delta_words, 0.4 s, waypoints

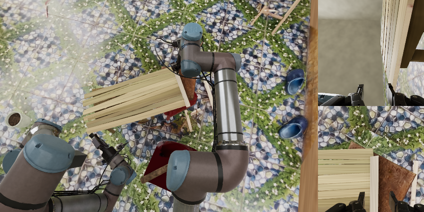R 126 824 438, 0 100 0, 96 0 28, 44. L -365 918 85, -71 0 70, 0 100 0, 43. Camera 959, 0 96 27, 100 0 0

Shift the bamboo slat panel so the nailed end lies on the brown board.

R right 2 up 7 near 3 cw 1 L up 36 tipaway 0 open 1
